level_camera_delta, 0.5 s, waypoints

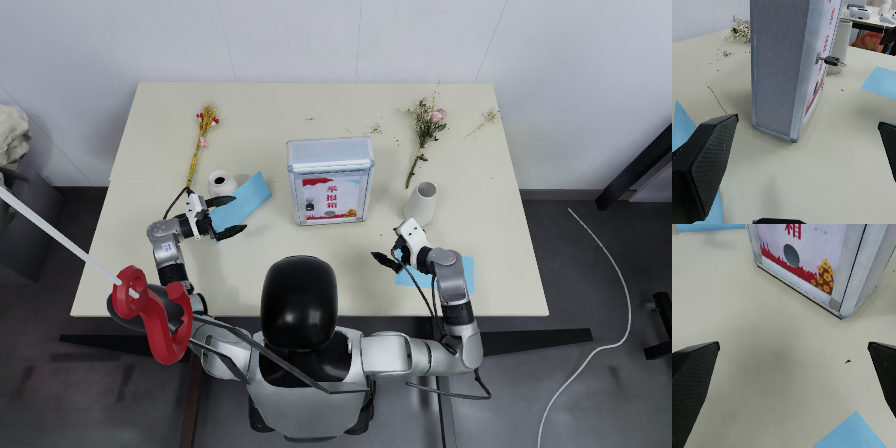R 128 891 423, -67 48 56, 67 7 74, 82. L -226 861 487, 91 10 41, 42 -6 -91, 82. Camera 1019, 1 88 47, 100 -1 0

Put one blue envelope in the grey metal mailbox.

R532521504495525497493
